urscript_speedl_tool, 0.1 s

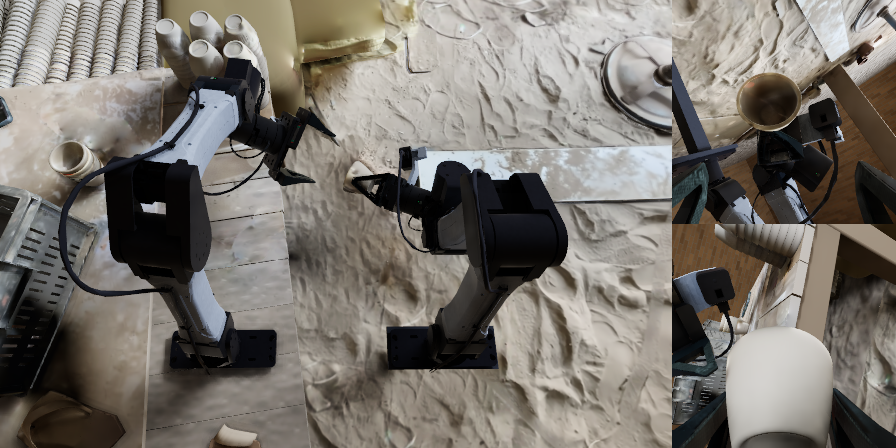R 58 752 327, -88 21 42, 33 91 26, 58. L -32 681 353, 81 58 -7, 42 -48 77, 93. Camera 1294, 0 95 30, 100 0 0

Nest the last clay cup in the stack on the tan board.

speedl(in_tool([-0.004, 0.005, -0.001, -0.03, -0.03, 0.03]), a=5) # right
rq_move(111) # right
speedl(in_tool([0.000, 0.000, 0.000, 0.00, 0.00, 0.00]), a=5) # left
rq_move(11) # left
